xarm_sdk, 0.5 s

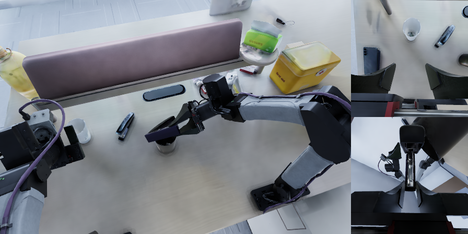R 263 -3 189, -4 96 -28, -68 -23 -70, 31. L 291 343 175, 71 2 -71, 3 -100 0, 87. Camera -24 80 747, 50 -15 -85, -29 -96 0
right.set_servo_cartesian([262.9, -3.3, 189.2, -111.7, 41.1, -12.4])
right.set_gripper_position(302)
left.set_servo_cartesian([291.3, 343.4, 174.7, -179.8, -45.1, 1.3])
left.set_gripper_position(850)

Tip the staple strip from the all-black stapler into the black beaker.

right.set_servo_cartesian([262.9, -6.5, 194.3, -110.2, 37.9, -11.7])
right.set_gripper_position(0)
left.set_servo_cartesian([315.8, 340.8, 145.2, -179.6, -57.1, 2.5])
